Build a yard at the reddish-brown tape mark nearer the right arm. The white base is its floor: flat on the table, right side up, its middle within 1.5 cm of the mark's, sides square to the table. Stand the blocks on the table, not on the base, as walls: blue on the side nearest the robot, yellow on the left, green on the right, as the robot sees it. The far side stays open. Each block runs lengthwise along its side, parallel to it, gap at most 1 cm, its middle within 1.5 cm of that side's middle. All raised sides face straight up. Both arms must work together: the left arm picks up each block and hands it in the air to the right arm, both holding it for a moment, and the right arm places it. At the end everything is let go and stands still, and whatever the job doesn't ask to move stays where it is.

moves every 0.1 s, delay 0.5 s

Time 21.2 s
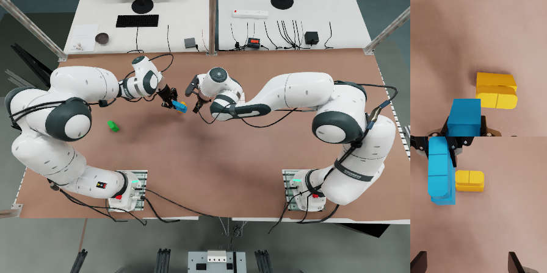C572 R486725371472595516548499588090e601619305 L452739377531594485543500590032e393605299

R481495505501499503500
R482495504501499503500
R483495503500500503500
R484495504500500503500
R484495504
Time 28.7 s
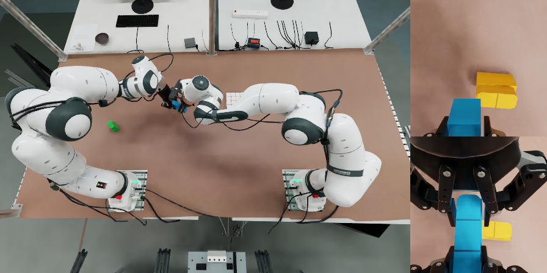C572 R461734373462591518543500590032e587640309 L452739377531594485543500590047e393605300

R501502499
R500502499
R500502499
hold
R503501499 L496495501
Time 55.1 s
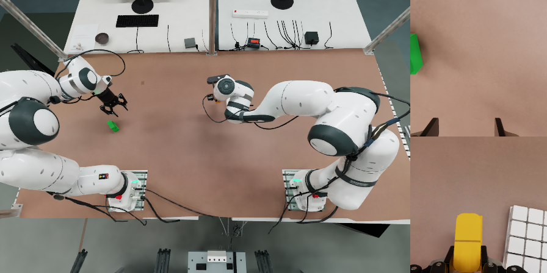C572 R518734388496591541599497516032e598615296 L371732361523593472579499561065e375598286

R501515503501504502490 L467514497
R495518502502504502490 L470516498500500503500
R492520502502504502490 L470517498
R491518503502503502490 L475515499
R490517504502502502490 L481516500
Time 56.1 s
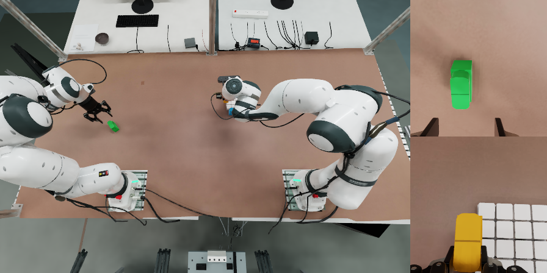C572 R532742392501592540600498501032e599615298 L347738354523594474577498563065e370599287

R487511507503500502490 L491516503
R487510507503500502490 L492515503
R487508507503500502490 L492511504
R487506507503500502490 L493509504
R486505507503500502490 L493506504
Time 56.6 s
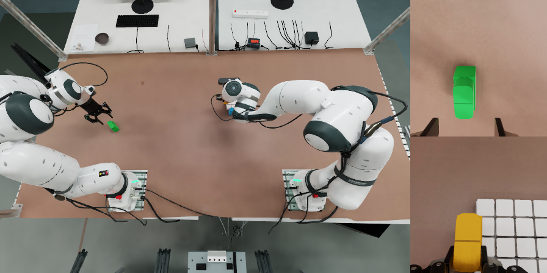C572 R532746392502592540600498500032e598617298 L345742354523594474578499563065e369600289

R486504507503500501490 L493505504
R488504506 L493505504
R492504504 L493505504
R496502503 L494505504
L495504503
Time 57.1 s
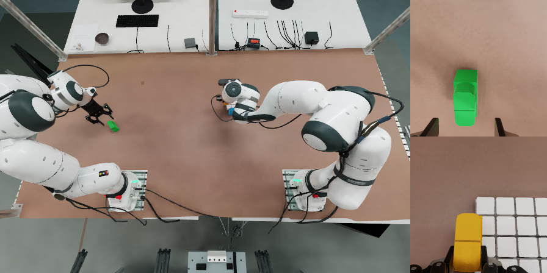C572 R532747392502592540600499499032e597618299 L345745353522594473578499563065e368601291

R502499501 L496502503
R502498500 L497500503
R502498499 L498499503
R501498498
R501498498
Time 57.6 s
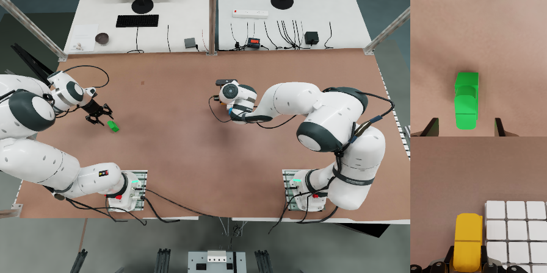C572 R528749393501591542600499499032e594620300 L344746354522594474578499563065e368601292

R501498498 L501499499
R501498498 L502499498
R501498498 L502499498
R501498498 L502499498
R501498498 L502499498
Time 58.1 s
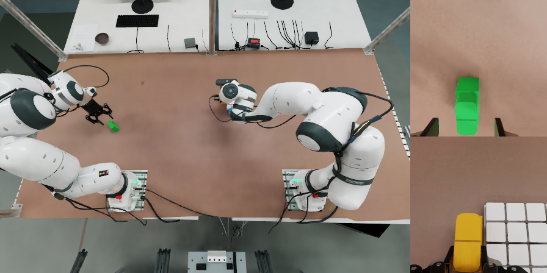C572 R529749394501591542600499499032e594621300 L343746355521594474578500562065e368602293

R501498498 L502499498
R501499498 L502499499
R502500498
R502500497
R502501497
R502501497
R501503499 L499504501
R500504500 L498508503
R498508501 L497516505
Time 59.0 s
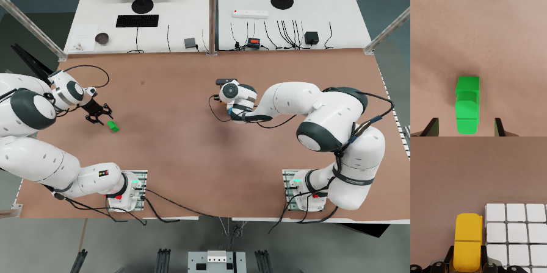C572 R528748394501590543600499499032e594620300 L343746354521594473578500562065e368602293

R497512502 L496524506
R497516503 L495530507
R497519503 L495531508
R496520504500499501490 L496528507
R496517505 L497520508
R496516505 L498516507
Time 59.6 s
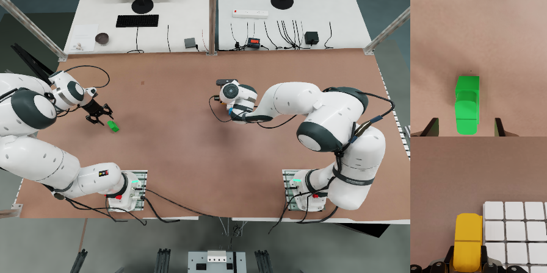C572 R529749394501591542600499499032e594620300 L343747354521594473578501562065e367602294

R497514505 L499513506503500499500
R497514505 L500513505503500499500
R497514505 L500514505503500498500
R497514505 L500515504503500498500
R497514505 L500515504503499498500
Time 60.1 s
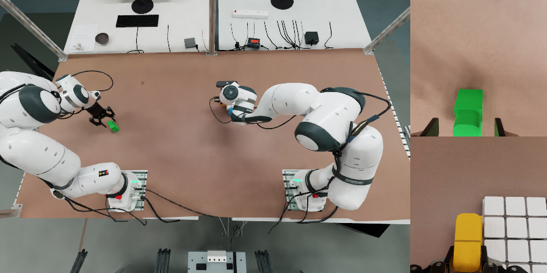C572 R529752393501591541600499500032e594622300 L342756354520593471579503562065e366606300

R497512505 L501512505503499499500
R497510506 L501509506503499499500
R497509506 L502507506504499498500
R497508506 L501505507504499498500
R497508506 L501505506504499498500
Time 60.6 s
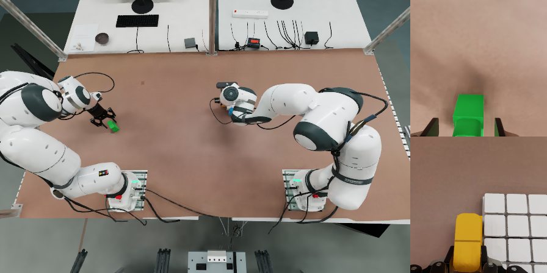C572 R530754392501591541600499500032e593623301 L342758353520593470579503561065e365607302

R498508506 L501505506504499498500
R498505507 L501505505503499499500
R498502506 L501504502
R498501505 L502503500
R498501502 L502501499
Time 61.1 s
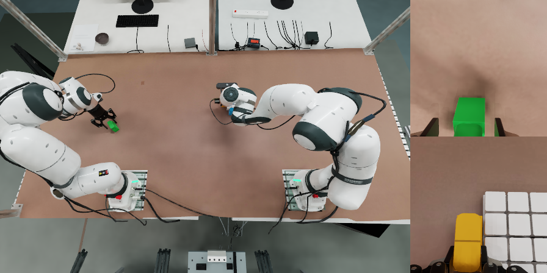C572 R529756392501591541600499500032e593623301 L342760353520593470579503561065e365608303

hold
hold
hold
hold
hold
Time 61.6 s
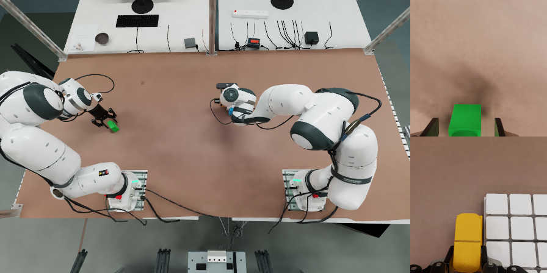C572 R529757394500591542600500500032e592625302 L342761355521594473578500562065e364608304

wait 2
L500498500
L500498500
R501501499500500500540 L500498500500500500460
R501501499500500500540 L500498500500500500460
R501501499500500500540 L500498500500500500460
R500499499500500500533 L500498500500500500460
R500496501500500500521 L500498500500500500468
R500495502501500500507 L500498500500500500468
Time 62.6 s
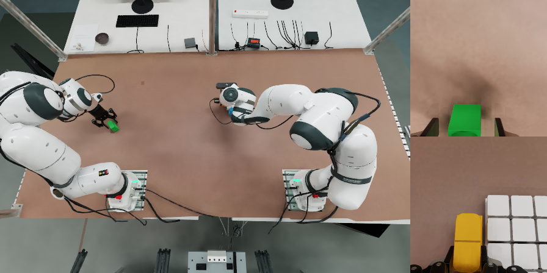C572 R529757394500591542600500500032e592625302 L342762355521594473578500562064e364608304

R500495502 L500499499500500500468
R500495501
R500496500
R500497500
R500497499
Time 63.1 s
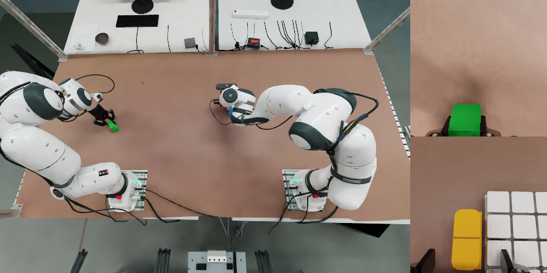C572 R529759393500591542600500500075e591626302 L342761355521594473578500562032e364608304

R501498499
R501498499
R502494498 L500491499
R502490498 L501483498
R503483497 L501469496
R505477495 L502458494
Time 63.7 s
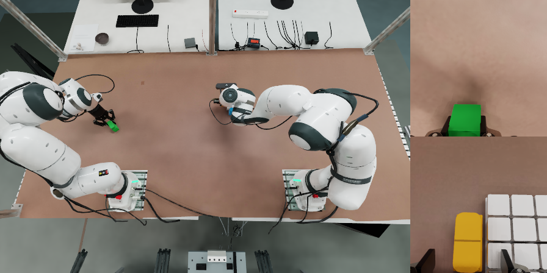C572 R529758394500591542600500500075e591625302 L342761355521594473578500562032e365608303

R507472493 L503450492
R508469491498498499500 L502447490
R506468488498495498500 L511452491498501502490
R504469486497493498500 L519458493497501503490
R497472483497492498500 L529469497497501504490
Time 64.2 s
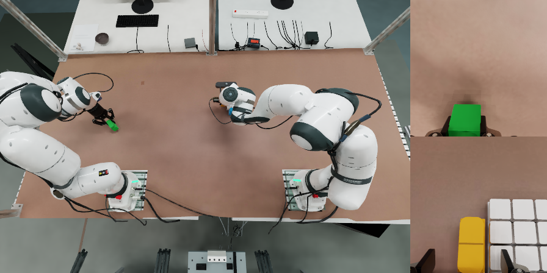C572 R528754395499590543600501500075e592624301 L343757355522594474578499562032e365606300

R491476481497492499500 L536477500497501504490
R486480481497491499500 L539485502497501504490
R482484481497491499500 L541489504496501504490
R480487482497491499500 L542492505497500503490
R478488483497491499500 L543494507497500502490
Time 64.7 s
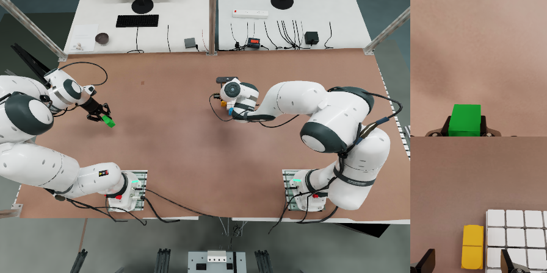C572 R528742395499589545600501502075e596618298 L348740355524594476579496562032e369599288

R475489484497491499500 L544496508498499502490
R473490486497492499500 L545496509
R471491486497492499500 L546497510
R470492487497492499500 L547498512
R469493487497492499500 L547499513
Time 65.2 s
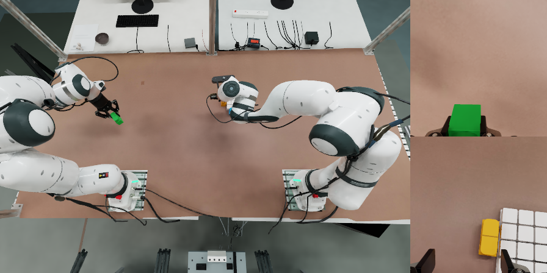C572 R521734389494589544599501511075e599614295 L364734356522594474580498559032e374597283

R468495487496492499500 L547500516500498501490
R467497487496492499500 L546501518
R466499487496492499500 L546502520500499501490
R465501488496492499500 L547504522
R464503488496491499500 L548507523
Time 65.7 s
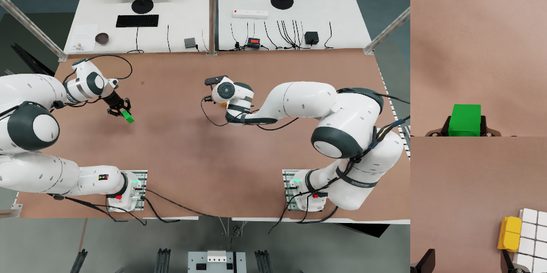C572 R511729384491589544598500521075e599613294 L381734359521594472581499559032e378597283

R462505488496491499500 L549510524
R462505488496492499500 L549512524
R461505488496492500500 L550512525
R461505488496492500500 L550512525498498500490
R461504488496492500500 L551512525
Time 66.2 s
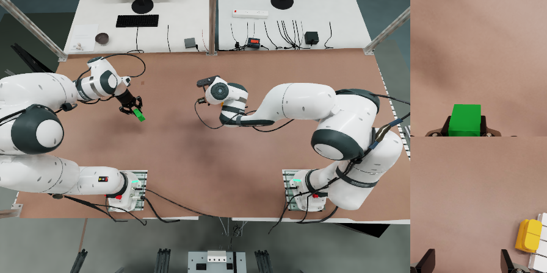C572 R502725380487589543595499530075e597614293 L399733361520594473582499557032e381597284

R462504488496492499500 L552512525
R462504488496492499500 L552512525498499500490
R461504488496491499500 L553512524
R461504488496491500500 L553512524
R461505488495491500500 L553512524
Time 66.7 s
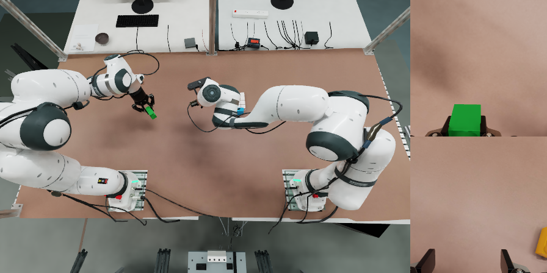C572 R490723375483589542592499539075e594617293 L416734365520594473582499557032e385599288

R471507491495494500500 L539511521
R473507492495494500500 L536511520
R474507493496495500500 L533511519
R474506492496495500500 L532510519
R479507493495496499500 L526510516
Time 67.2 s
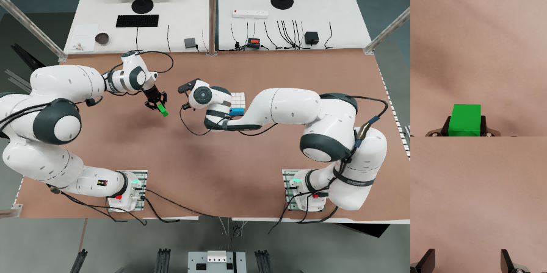C572 R479721371480589541588498547075e590620293 L433735369519594472583499556032e389602295

R481507493495496499500 L524510515
R482508494495496500500 L521510514499498501490
R483508495495496500500 L520510514
R485508495495497500500 L519509513
R486508495495497500500 L517510513
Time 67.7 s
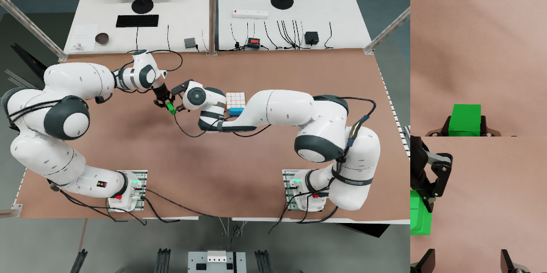C572 R471720368478589540585498552075e588623294 L444736373520594472583499556032e392605300

R486508494495497500500 L516510513
R486508494495497500500 L516510513
R486509494495497500500 L516510513
R488509495495497500500 L513510512
R490509495495498500500 L509509511
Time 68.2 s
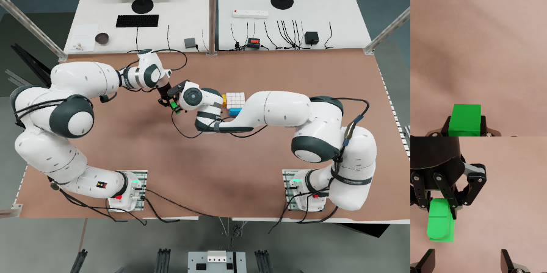C572 R468719367477589539584497554075e586625294 L450736374520594472583499556032e394607302

R492510496494498500500 L507509510
R493509496494498500500 L505509510
R493509497495498500500 L505509509
R493509497495498500500 L505509509
R494508498496499500500 L504508508
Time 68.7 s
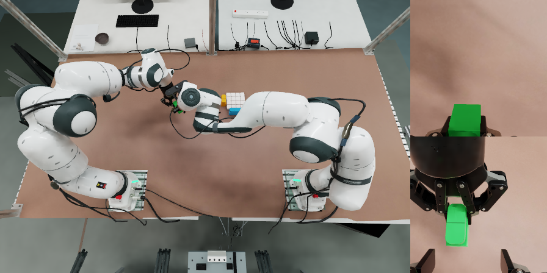C572 R465718366476589539583497556075e585626294 L454736375521594472583498556032e395608304

R495506500497499500500 L502507506
R497503501 L500504504
hold
L498497499
R502498499 L498496498
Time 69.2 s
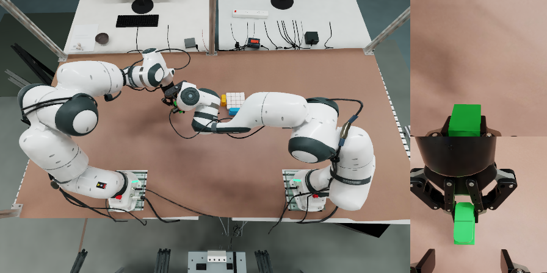C572 R464720365476590537582498557075e584627294 L455737376521594472582499557032e395609305

R502499498 L498496497
R502499498 L498497497
R502499498 L498497497
R502499499 L498497497
R503499499 L498497498
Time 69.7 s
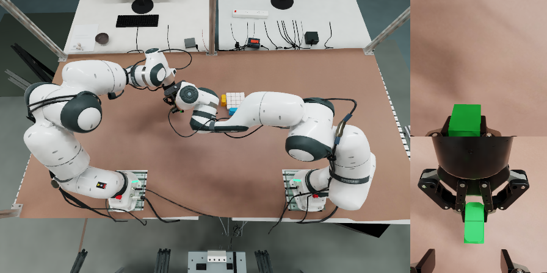C572 R463721366476591535582500557075e583630296 L456740378520594472582500558032e396611308

R503499499 L498497498
R502499499 L498498498
R502499499 L498499498
R502499499 L498500498
R502499499 L498501498
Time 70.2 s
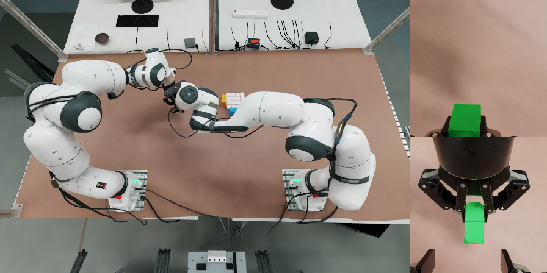C572 R463721366476591535582500557075e583630296 L456739378520594472582500557032e396611308

R502499499 L498501498
R502499499 L499501498
R502500499
R502500499
hold
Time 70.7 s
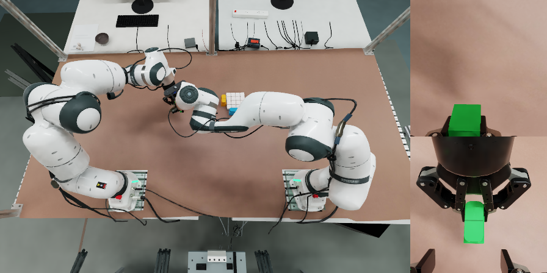C572 R463721366476591535582500557075e583630296 L456738378520594472582500557032e396611307

hold
hold
hold
hold
hold
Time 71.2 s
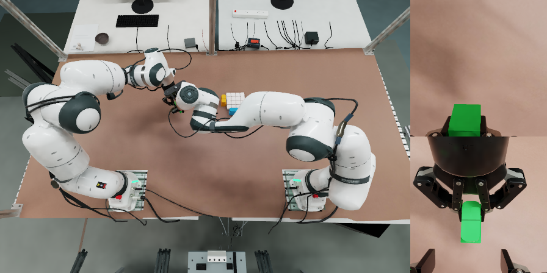C572 R463721365476591534582500557075e584629295 L455739377519594471582501557032e396610307

hold
R498505503500500500490
R496510506500500500490
R493518510500500500490
R491525512
R488527514
R484525515
R482521515
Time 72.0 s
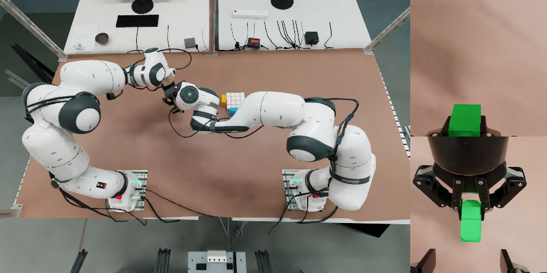C572 R464721365476591534582500557070e584629295 L455739377519594471582500557032e396610307

R482517515
R483515514501499503500
R484513513501499503500
R485513512
R486513512
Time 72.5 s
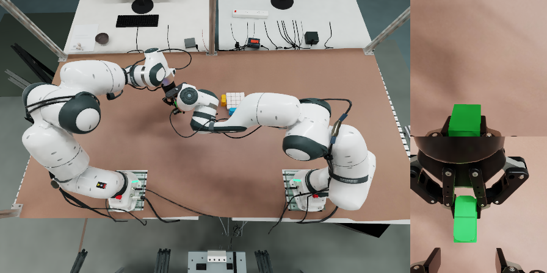C572 R464727367478592534582498557065e582632297 L455739377519594472582500557032e396610307

R486511512
R487509511
R488506510
R489505509
R489504508
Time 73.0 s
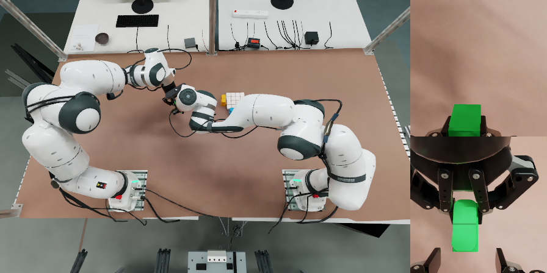C572 R462731369478591534583499556065e580636298 L455739377519594472582500557032e396610307

R489505508
R490505507
R493504506
R496502504
R498499502
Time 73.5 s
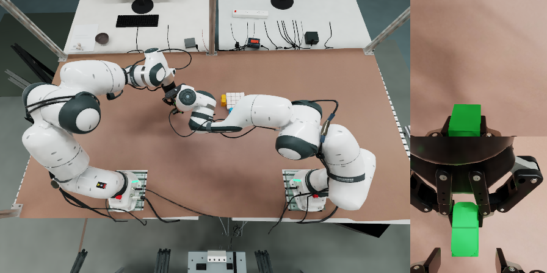C572 R462733370478591534583499556065e579638298 L455739377519594472582500557032e396610307

R500497500
R501497498
R502498497
R502499497
R503499497
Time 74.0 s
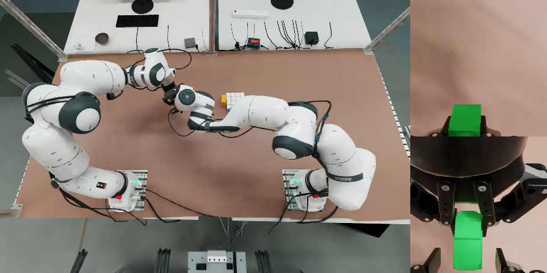C572 R459735372476591535582500557065e578642299 L455739377519594472582500557032e396610307

R503499497
R503499497
R503499497
R503499497
R503499497499500499460
R503499497499500499460
R503500498499500499460
R503500499499500499460
R501500499500500500469
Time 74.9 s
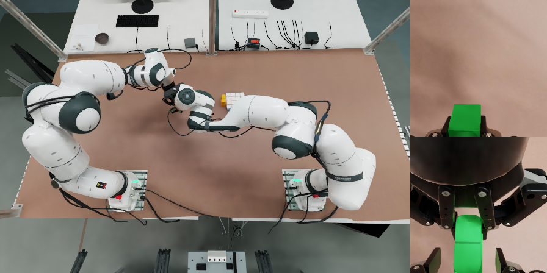C572 R458734372475590535582500557065e578642300 L455739377519594472582500557032e396610307

R501500499500500500469
R501500499500500500469
hold
hold
L499500502
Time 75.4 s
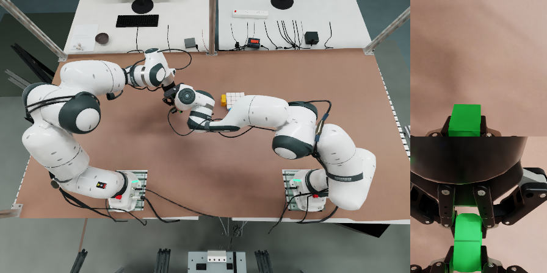C572 R459734372476591534582500557032e578642299 L455739377519594472582500557032e396610307

L499500502
L499500502
L499500502
L499500502
L499500502
L499500502
L499500502
L499500502
L499500502
L499500502
L499500502
L499500502
L499500502
L499500502
L499500502500501500540
L499500502500501500540
L499500502500501500540
L501500499500501500540
R500498505 L505501494499501500535
